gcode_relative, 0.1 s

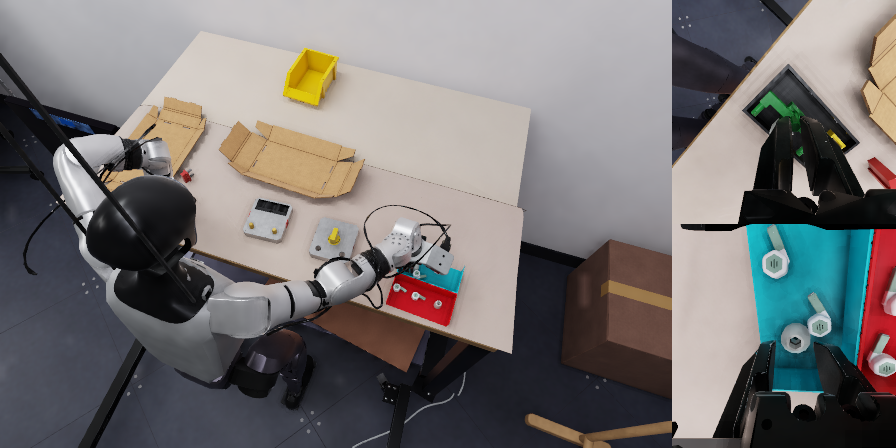R 317 -360 18, 13 -14 -98, -99 6 -14, 32. L 212 250 49, -17 19 -97, 70 72 1, 8. Camera -145 -360 937, 46 19 -86, 38 -92 0

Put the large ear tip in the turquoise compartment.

T1 G91 G1 X0.0 Y0.0 Z0.0 A0.0 B0.0 C0.0 S30.9
T2 G91 G1 X-0.4 Y-0.2 Z-2.4 A0.0 B0.0 C0.0 S0.0
